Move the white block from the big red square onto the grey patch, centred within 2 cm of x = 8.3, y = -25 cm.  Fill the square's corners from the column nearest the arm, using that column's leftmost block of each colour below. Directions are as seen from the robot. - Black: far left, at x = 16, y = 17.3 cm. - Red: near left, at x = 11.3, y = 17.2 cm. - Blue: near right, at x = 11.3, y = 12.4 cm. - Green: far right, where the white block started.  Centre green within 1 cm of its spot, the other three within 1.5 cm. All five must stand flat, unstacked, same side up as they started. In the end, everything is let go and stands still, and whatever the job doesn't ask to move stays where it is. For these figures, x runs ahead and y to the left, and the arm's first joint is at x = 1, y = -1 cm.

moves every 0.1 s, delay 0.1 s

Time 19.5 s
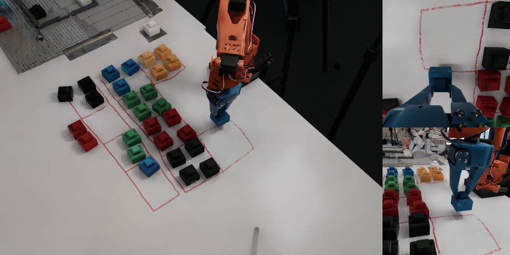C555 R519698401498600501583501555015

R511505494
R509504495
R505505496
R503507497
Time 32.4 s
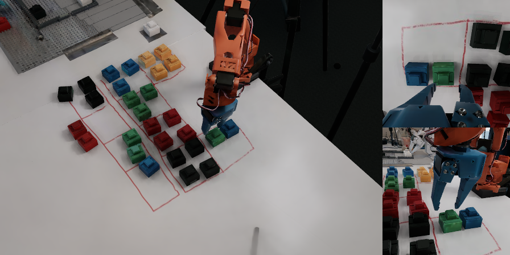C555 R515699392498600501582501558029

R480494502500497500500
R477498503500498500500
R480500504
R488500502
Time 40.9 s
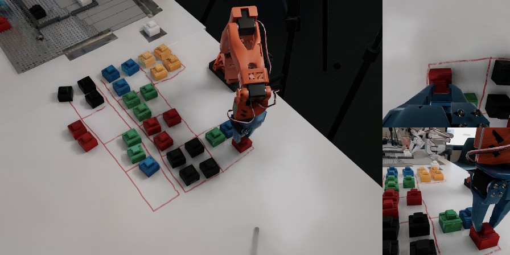C555 R530702387498600499583502556020

R501500500
R499486499499501500500
R497474498499502500500
R493477493497503500500
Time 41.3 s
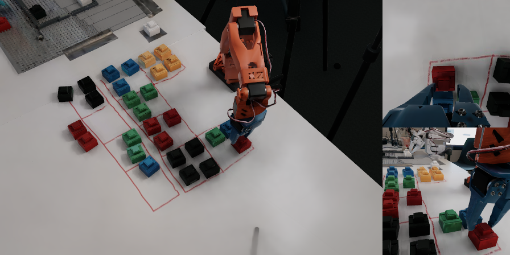C555 R530700388497600501583502556027

R489487490498503500500
R481494485499503500500
R475498480
R482501488
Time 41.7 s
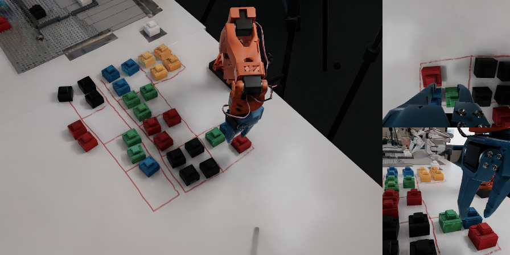C555 R526694382498600496585504553027

R485502490500502500500
R484502488
R482502488499501500500
R489502493
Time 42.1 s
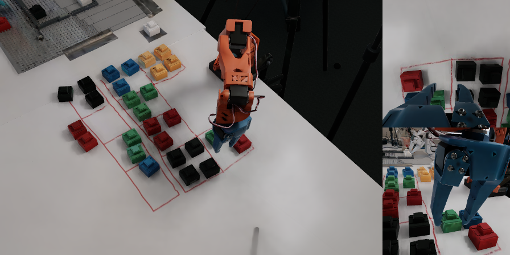C555 R520695377497600495586505551027

R491503495
R490503495
R490503495
R492503496
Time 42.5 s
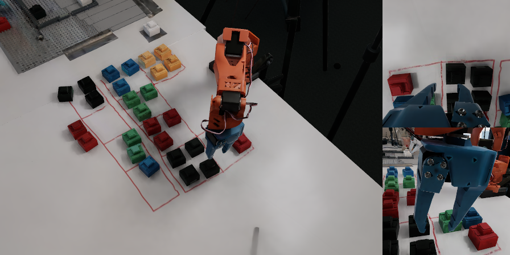C555 R517696374497600494586505550027

R492503496
R492503497
R493503497
R494502497
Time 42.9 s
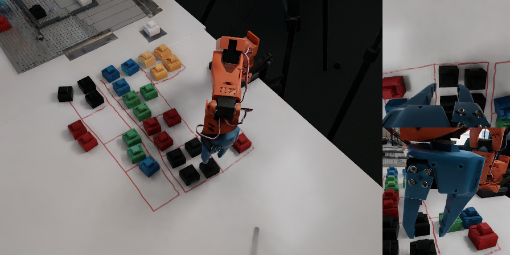C555 R515697372497600494586505550027

R495501499
R496501501
R497500501
R498499500
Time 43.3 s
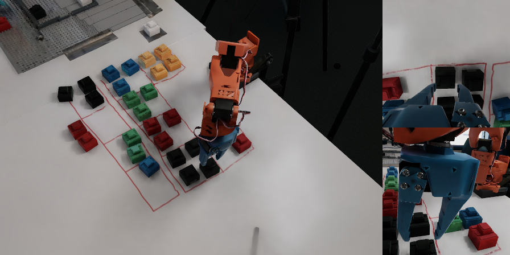C555 R514698371497600495586505550027

R497499500
R498500500
R498500501
hold
hold
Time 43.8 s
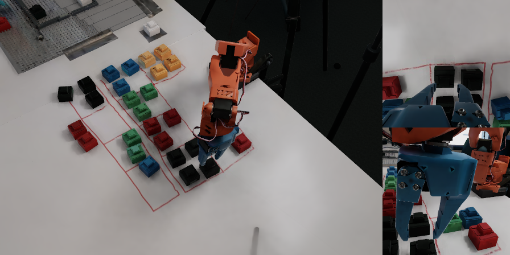C555 R513698371497600495586505551027

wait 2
R500504500
R500507499
R500508501
R500507500
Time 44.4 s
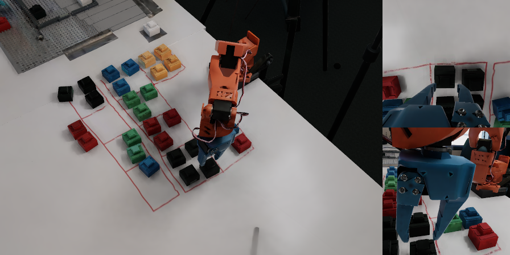C555 R513699372497600496586504551027

R500507500
R501507499
R501505500
R501502500
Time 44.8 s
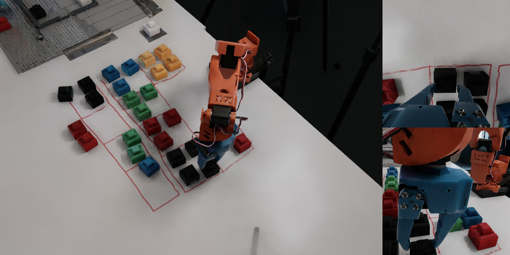C555 R513702372497600497586504551027

hold
hold
hold
R500501500500501500473
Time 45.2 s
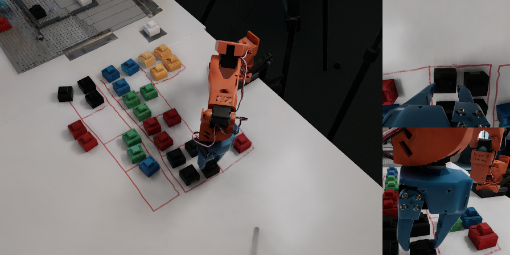C555 R513702372497600496586504551027

R500501500500501500473
R501500500500500500483
R500500500500500500486
R500500500500500500486
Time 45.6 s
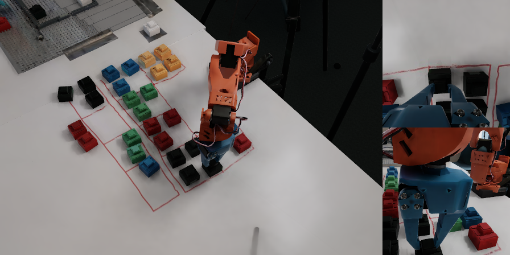C555 R513702372497600496586504551015

R500500500500501500486
R500486500499500500490
R500472500498500500490
R500479499
R500491498
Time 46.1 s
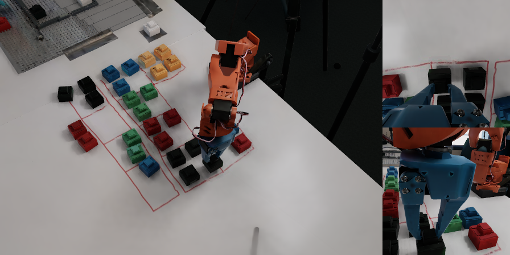C555 R513698372497600496586505551015

hold
hold
hold
R507501507501498500490
R514502515502497500490
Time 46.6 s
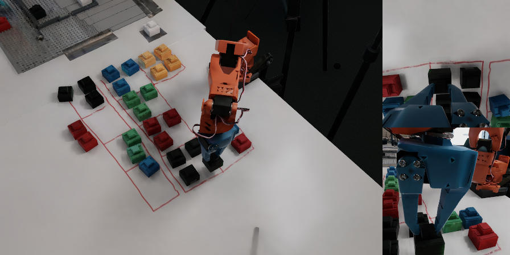C555 R513696372497600495586505551015

R515503515500498500490
R514504512500498500490
R511505509501498500490
R507503505
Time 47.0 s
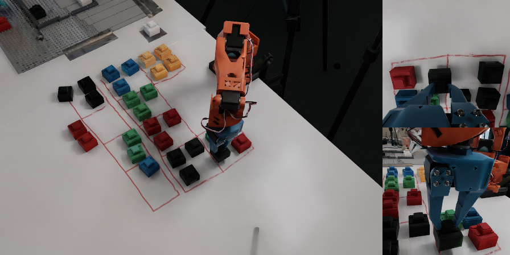C555 R518699379498600499584503554015

R505505503
R504505501500499500490
R504506501
R503507501
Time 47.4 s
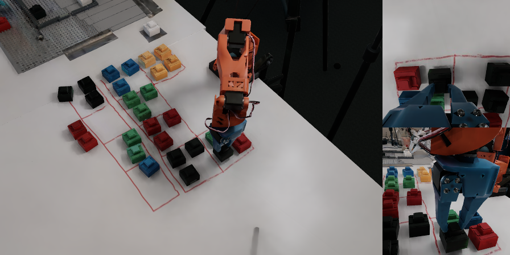C555 R519701380498600499584502555015

R503507502500499500490
R503506502
R503504501500499500490
R502502500
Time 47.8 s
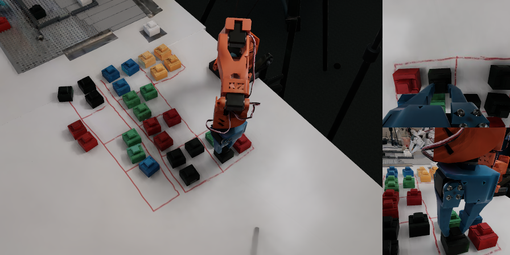C555 R520702380497600498583503555015

R502502500
R502502501
R502502501
R502502501
R501502501
hold
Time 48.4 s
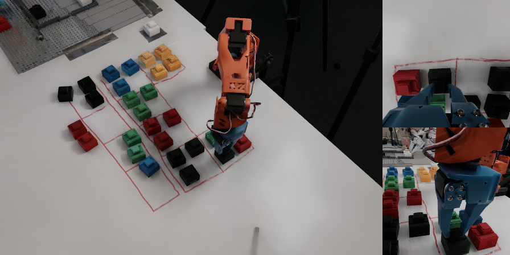C555 R520702380497600497583504556015

hold
R501501501501500500516
R501501502501500500516
R501501501501500500514
hold
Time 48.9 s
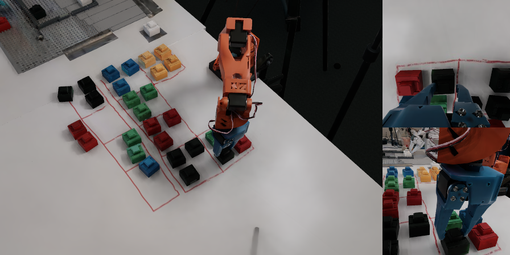C555 R521703380498600498582503557027

R499489499
R498479499
R497473500
R496472501
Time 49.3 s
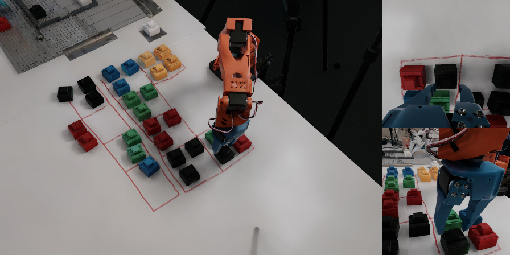C555 R521700382498600502582501557030

R492473506
R489476510499500500500
R486479514
R485481515
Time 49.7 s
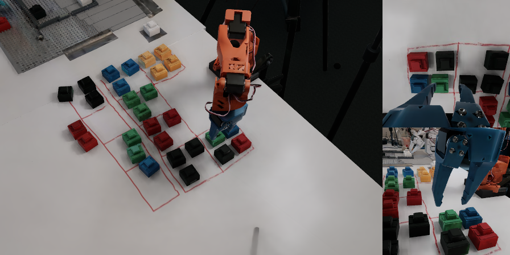C555 R518691384498600501583501556030

R491487509
R496494503
R499497501
R499497501
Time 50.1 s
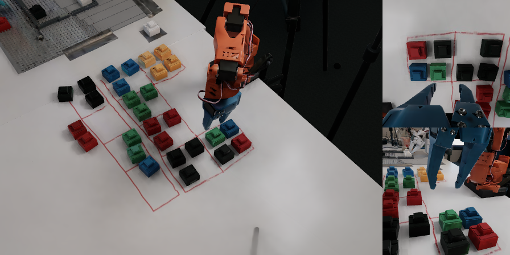C555 R516688387498600501583502556030

R499497501
R499497500
R499498500
R499498500
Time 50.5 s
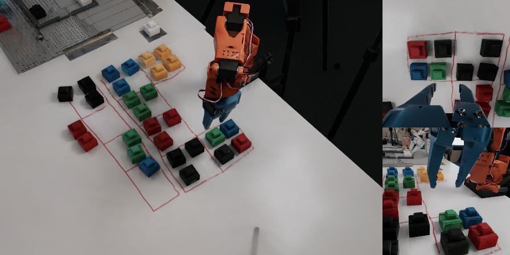C555 R516687387498600500583502556030

hold
hold
hold
hold
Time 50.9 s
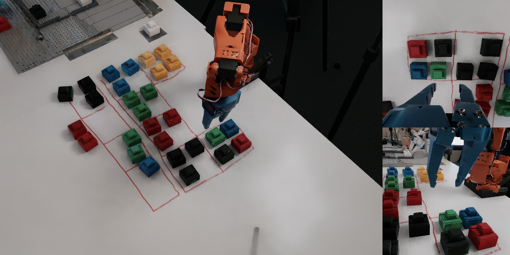C555 R516687388498600500583502556030

hold
hold
hold
hold
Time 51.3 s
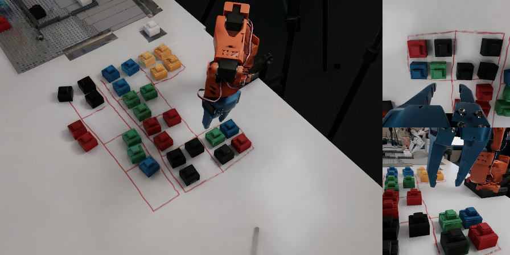C555 R516687388498600501583502556030

hold
hold
hold
hold
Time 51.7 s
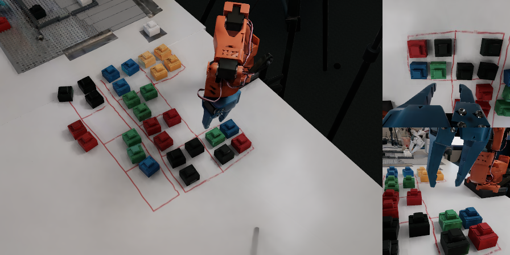C555 R515687388498600500583502556030

hold
hold
hold
hold
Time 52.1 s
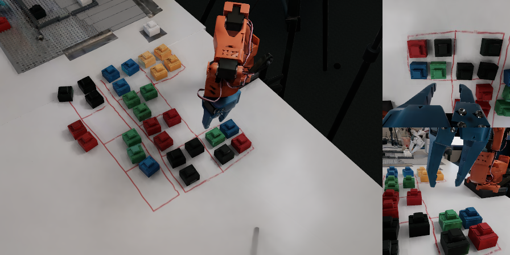C555 R515687388498600500583502556030

done
